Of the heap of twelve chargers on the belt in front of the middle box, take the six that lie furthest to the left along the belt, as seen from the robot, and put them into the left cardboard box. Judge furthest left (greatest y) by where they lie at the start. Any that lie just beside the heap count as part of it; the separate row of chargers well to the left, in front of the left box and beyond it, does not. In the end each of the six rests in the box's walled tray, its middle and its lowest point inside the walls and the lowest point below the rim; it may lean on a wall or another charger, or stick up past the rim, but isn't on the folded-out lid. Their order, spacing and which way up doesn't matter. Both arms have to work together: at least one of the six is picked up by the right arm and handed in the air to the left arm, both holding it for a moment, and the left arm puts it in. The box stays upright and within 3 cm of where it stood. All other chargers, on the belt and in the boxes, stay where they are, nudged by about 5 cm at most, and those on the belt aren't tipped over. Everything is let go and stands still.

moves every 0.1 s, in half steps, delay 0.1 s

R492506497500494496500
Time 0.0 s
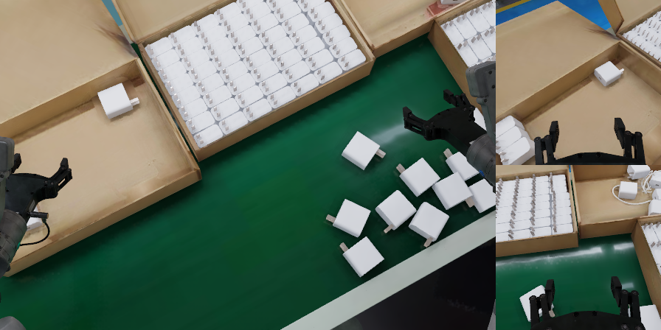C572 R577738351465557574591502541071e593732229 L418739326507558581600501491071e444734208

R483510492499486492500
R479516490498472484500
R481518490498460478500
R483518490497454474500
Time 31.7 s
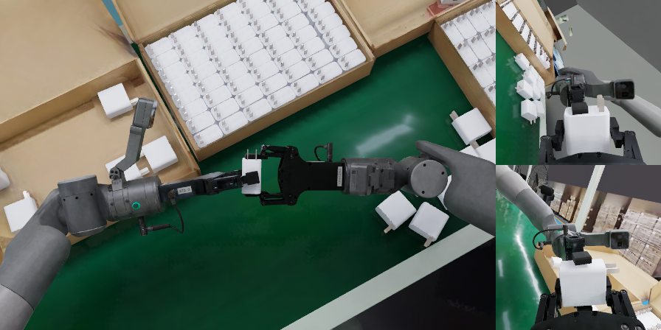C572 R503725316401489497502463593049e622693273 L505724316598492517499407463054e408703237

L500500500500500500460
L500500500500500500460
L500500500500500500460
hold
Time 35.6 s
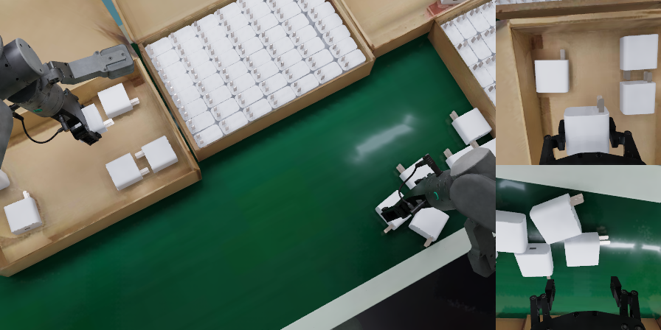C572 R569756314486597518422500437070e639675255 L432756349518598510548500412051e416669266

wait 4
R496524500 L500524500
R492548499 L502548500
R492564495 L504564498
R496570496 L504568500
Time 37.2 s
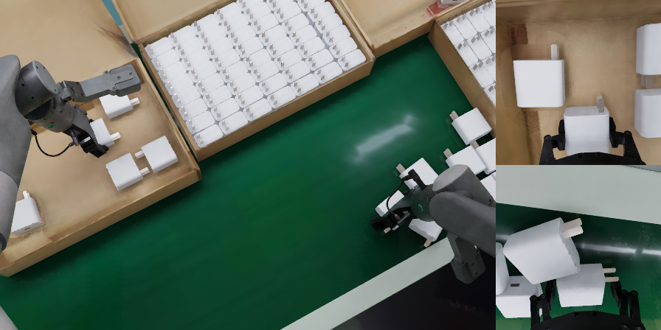C572 R568772314486597517422500437070e637680258 L432772348518598510548500412051e420678268

hold
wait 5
R500500500498500500460 L500500502500500500521
R500500500500500500460 L500500500500500500521
R500500502500500500460 L502500498498500500518
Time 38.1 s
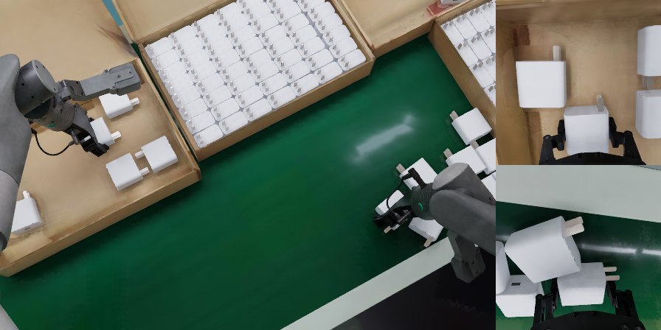C572 R568772314486598517422500437053e637680258 L432772349518598510548500412059e420678269

R500500498500500498460
R500500498500500500460
R498500500500500500460
hold
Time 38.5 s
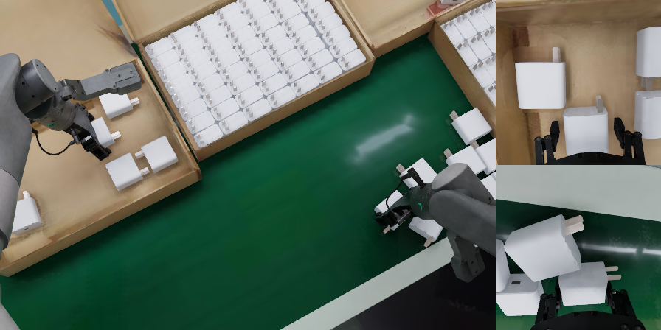C572 R568772314486598517422500437049e637680258 L432772349518598509548500412070e420678269

R500480500 L498480500
R500460500 L500458500
R499444506 L500438502
R499440506 L502432498500500498500
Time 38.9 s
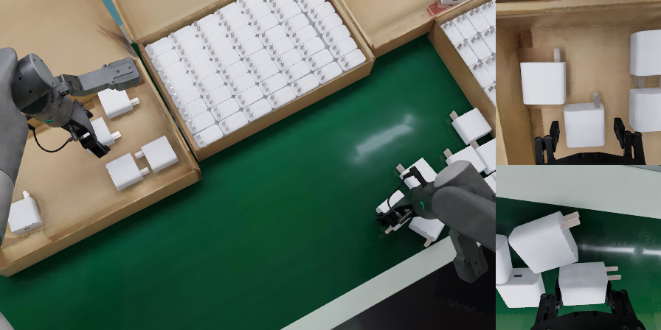C572 R568767313487598516422500437049e637679258 L432766348519598509548499412070e419675268

R485442506495508508490 L513432491497496488500
R473446507487514511490 L524436486492492477500
R464452512478524516490 L532444481489488469500
R454458513473532523490e487490531 L537448478488486464500
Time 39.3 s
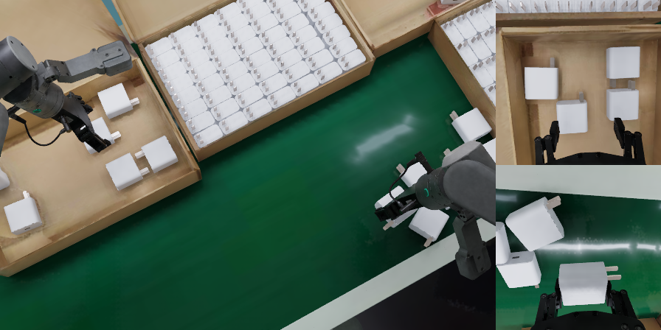C572 R564757312481598508418489444049e637677259 L437753346530595505550489414070e415670266

R454462515471536525490e489488529 L539454474486486462500
R456464513469536525490 L543460475486486460500
R453468511467536527490 L547466471484484460500
R453472509465536524490 L548470469484484460500
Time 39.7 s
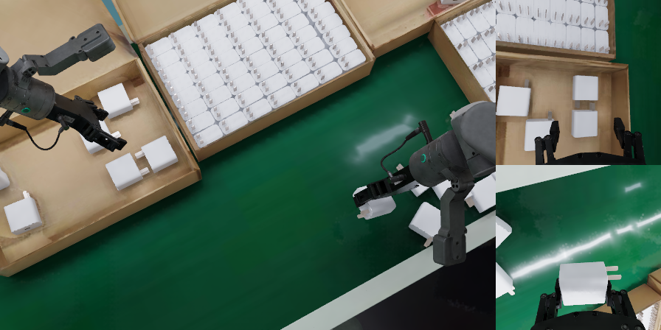C572 R553749313462592492412462473049e635676265 L447743340556583501552465422070e413671263

R451474507465536524490 L550472465484486460500
R451474507465536526490 L550474465484486460500e481510476
R451476505465538526490 L554476466486488460500e481510474
R449478505465538524490 L548482465484488464500
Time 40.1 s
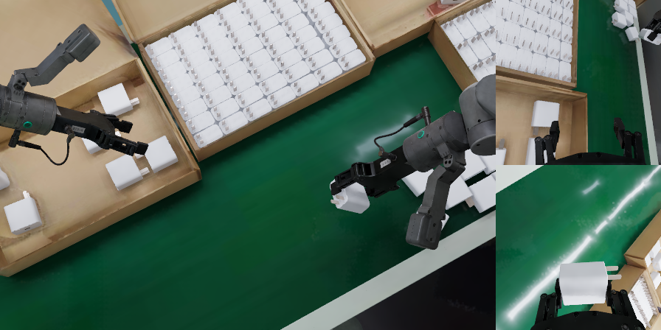C572 R542742314441579482419442510049e633677267 L458735334579562500546442433070e409674258

R448480500463536526490 L552480463484486462500
R450480501463536526490 L554482466484486462500
R450480501463536526490 L556484464484486460500
R448480500465534526490 L556484466484486460500
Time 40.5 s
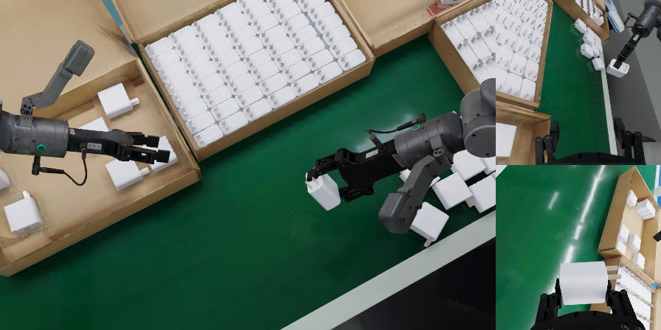C572 R530737315422560483440435547049e633679267 L470730328593537503532424444070e405679251

R448482498463534526490 L556486464484488462500
R446482496463536526490 L558486466484488462500
R446482496463536526490 L560488466484488462500
R448480494463534528490 L560492468486488464500
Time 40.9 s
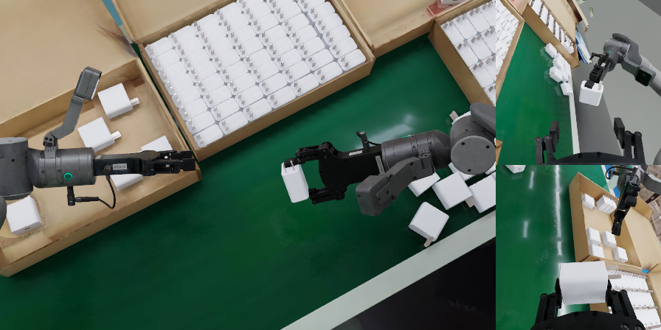C572 R519732316408539494470443576049e633681266 L482725322599509511513411456070e403686244

R448482494467530525490 L562494471489492473500
R447482492470526521490e495532491 L563496473492494481500e506536479
R447478492478518516490e490530497 L566494483497498492500e509532489
R448476494487510511490 L568498489
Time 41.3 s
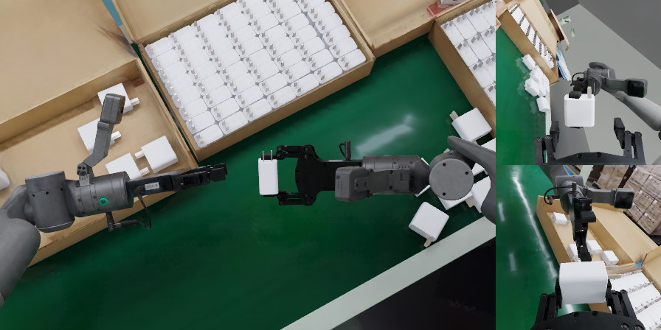C572 R508728317403524508498459591049e632685264 L495724317598493517500407462070e404693240

R470484497495504506490 L553496496
R488492497 L541500496
L520500498
L506498499
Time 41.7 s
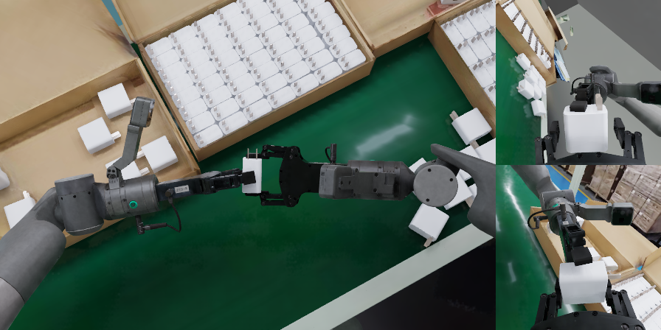C572 R503725316403521511502463593049e631688265 L504724316598493516499407462070e406696241

L500500500
hold
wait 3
L500500500500500500460
L500500500500500500460
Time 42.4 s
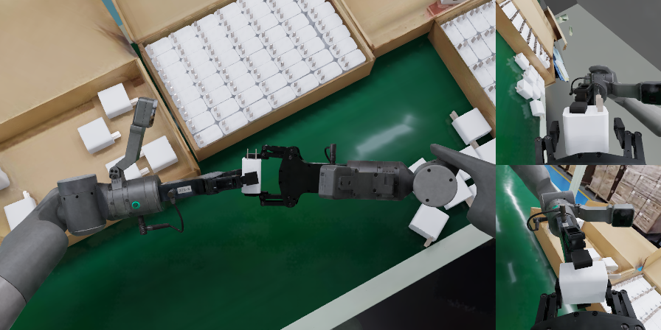C572 R503725316403520510502463593049e631688265 L505723316598492516499407462064e406696241

L500500500500500500460
L500500500500500498460
L500500500500500498460
L500500500500500500460
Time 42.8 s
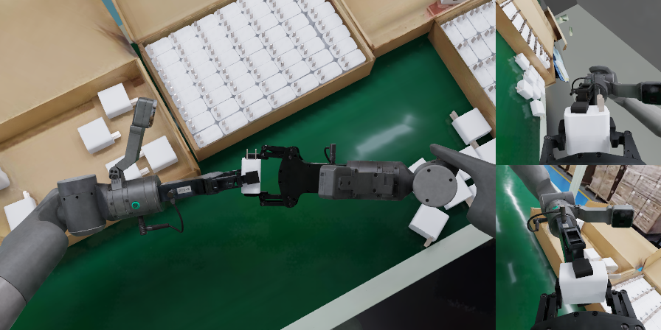C572 R503725316403520510502463593049e631688265 L505724316598492516499407462050e406696241

hold
hold
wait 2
R502500500500500500523
R502500500500500500523
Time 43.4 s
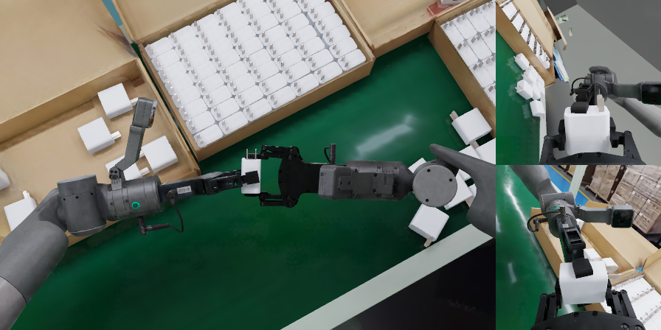C572 R503725316403520510502463593050e631688265 L505724316598492516499407462050e406696241

R524502499500500498520 L478500502
R546502499500498498505 L456500501
R569508497504494486500 L422504512506504517490
R585514497507492473500 L402508515511508529490
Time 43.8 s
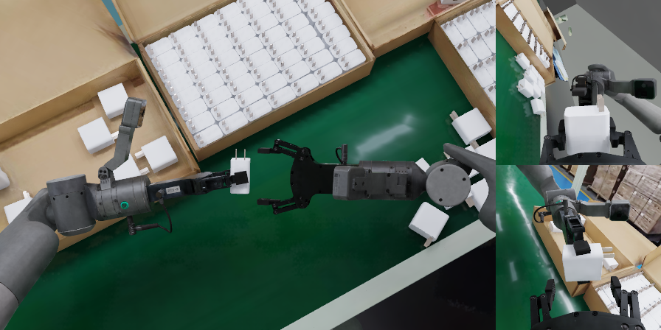C572 R509726315403522508499462593070e633685262 L499724316599494515500408462050e405694240

R591512498512486461500 L390504528516510540490
R589514496513482455500 L392510528519514548490
R587514499515482455500 L392504534521516549490
R587516497515482455500 L393506537519516548490
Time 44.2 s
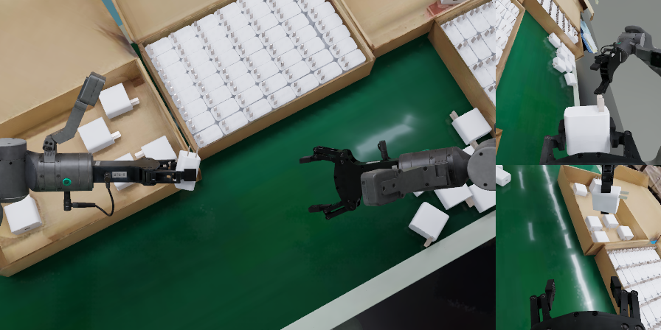C572 R528730313413549500477460589070e639675257 L477727319597524505523416450050e402684243

R585518497515482453500 L397510539521516551490e506458533
R585518495515482453500 L397512537521516551490e510450535
R583518495515482455500 L399512539519516546490
R583522495513482455500 L397518539519516550490
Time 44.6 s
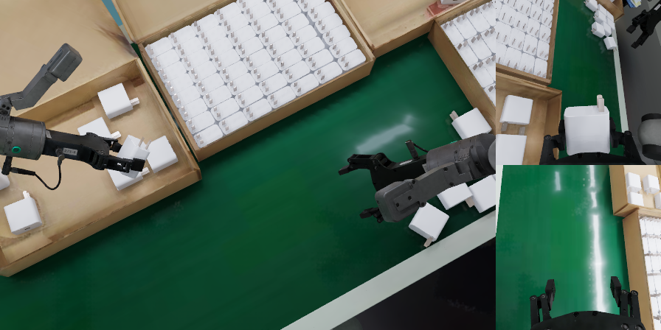C572 R547736311436576496451464580070e640670254 L456731326583556499543437435050e403674250

R581526495513482455500 L387526538520518557490
R581528493515482455500 L395526537520518553490
R579530491513482453500 L404536534519516550490
R579534491511482453500 L406542536519516550490
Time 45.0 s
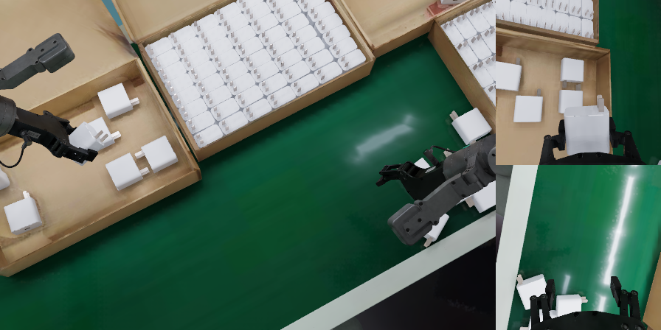C572 R565742310466594498431477568070e641668253 L434738333555584500552466422050e407661257

R572540490511480457500 L418554531517516548490
R568548487511482459500 L431564527517516546490
R548552487507486471500 L458562514512512534490
R528550487502492482500 L482558502506508519490
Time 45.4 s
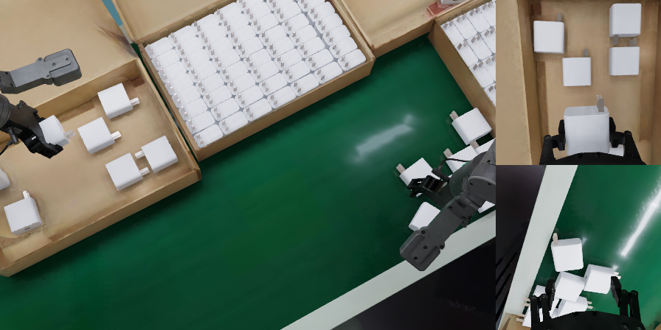C572 R581751309498600504418496558070e641669253 L417749340523597509550496413050e409660260

R513530493501496492500 L492534499501504508490
R500510496 L500512496
L500500500
hold
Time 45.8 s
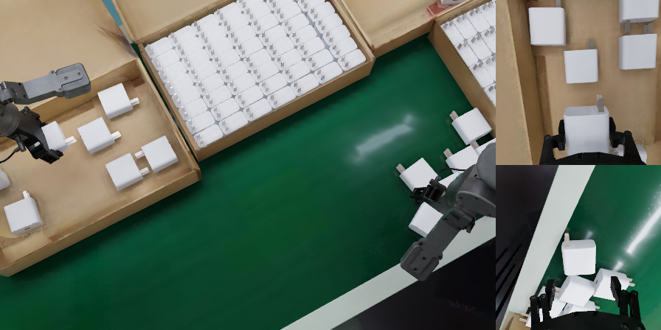C572 R583756308503600505417500555070e640670254 L416755340518598509548500412050e410662260

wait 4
R502524500 L500526500
R504548500 L502550500
R504564496 L504568498
R502570496 L504572498
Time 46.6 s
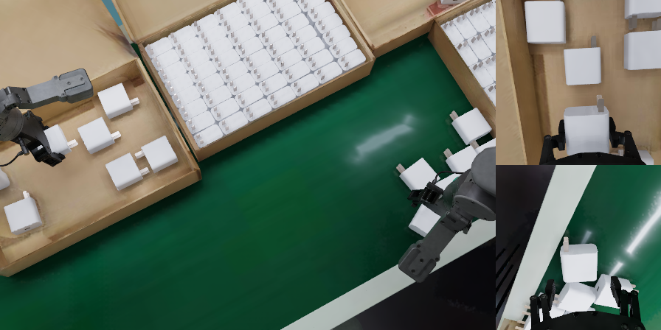C572 R584762308503600506416499555070e640671255 L416761340518598510548500412050e411665261

R501556494 L502558498
R501538494 L502540496
R502518500 L502518500
R502506500 L504508500
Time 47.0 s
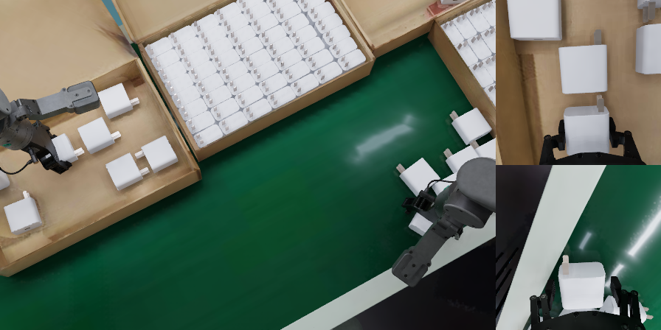C572 R584772308503600505417500555070e639675257 L416771340518598509548500412050e413671263

L504502502
hold
hold
hold
R500500500500500500460 L502500500500500500521
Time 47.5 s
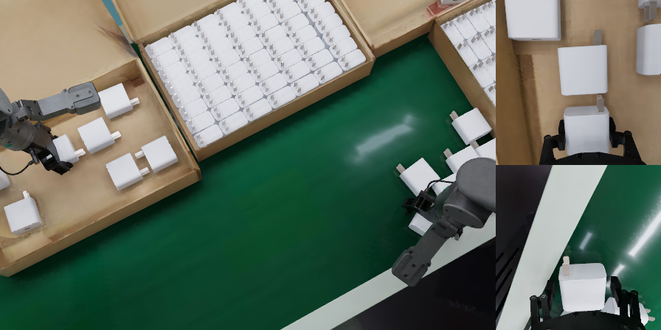C572 R584772308503600505417500555070e639675257 L416772340518598509548500412050e413672264

R500500500500500500460 L500500500500500500521
R500500500500500500460 L500500500500500500518
R500500500500500500460
R500500500500500500460
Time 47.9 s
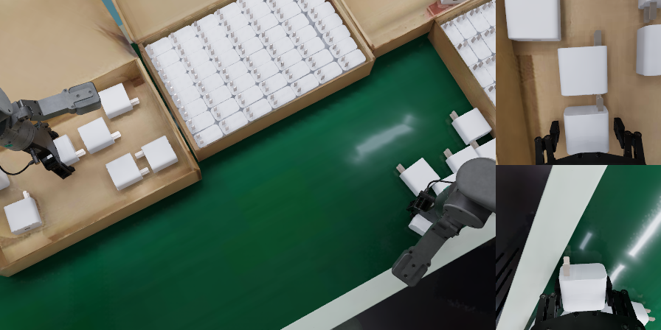C572 R584773308503600505417500555050e639675257 L416772340518598509548500412070e413672264

R500500500500500500460
hold
R500476500 L500478500
R500454500 L500454500
R485426506500502504490 L504424498498498496500
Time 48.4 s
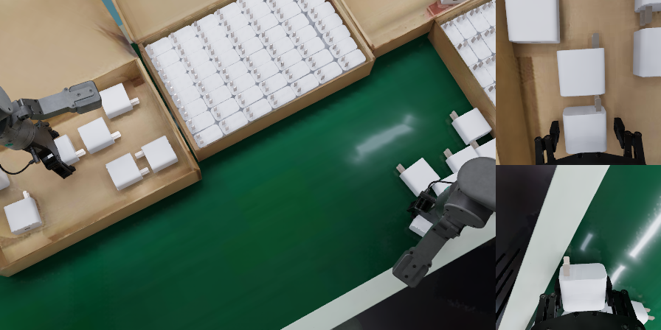C572 R584770307503600504417500555050e639674257 L417769340518598509548499412070e413670263

R471410509499504508490 L513408495497498492500
R440418516495508526490 L539410490493492475500
R418434515491514541490 L562420483486486458500
R411446520489516549490 L569434477483482452500
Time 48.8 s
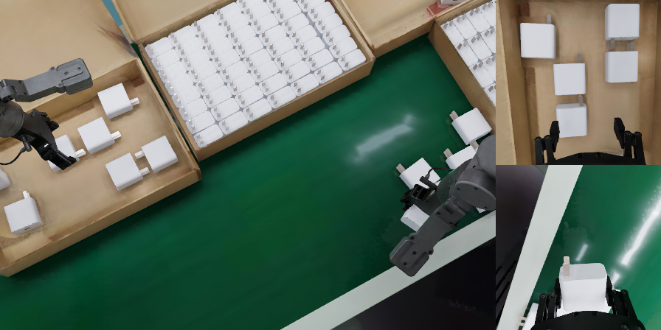C572 R574755307489599499420492560050e640671256 L424752337532595505550487415070e410663260

R411450518486518553490 L573442476483480452500
R409454518486518555490 L579454472481482450500
R408460514486518553490 L584460471480482447500
R408464512484518553490 L584466469479482449500
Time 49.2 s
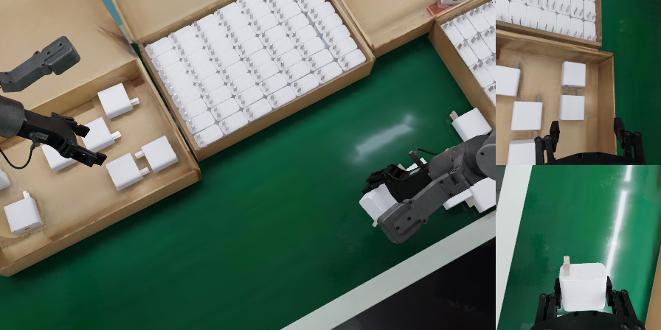C572 R553744310450586493437469571050e639672257 L441740333565576500551457425070e408665258

R406464510482518554490 L584468467479482449500
R406466510482518554490 L588470465479482449500
R404466510484516555490 L590472468479482449500
R405468508484516555490 L590474466480484447500
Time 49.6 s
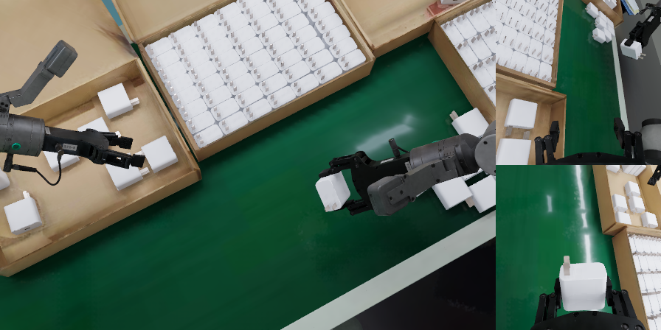C572 R533736313419558493463457582050e637676259 L460731327589546502538429440070e405671253

R405468506482518554490 L590478466480482447500
R405470502480516552490 L592484466479482449500
R405470502482514552490 L594484466480484447500
R423474502488512539490 L594486470482488458500e505560472
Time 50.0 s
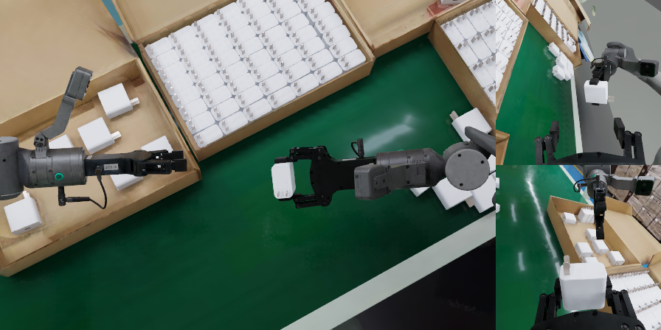C572 R513728316402521500492458591050e633686263 L480725322599509511514412455070e403680246

R440478497491508523490 L596492470487492470500e508556479
R468486499495502511490 L587490481494496481500
R488494497e492516497 L578498486497500494500
R500498502e499510494 L557498494
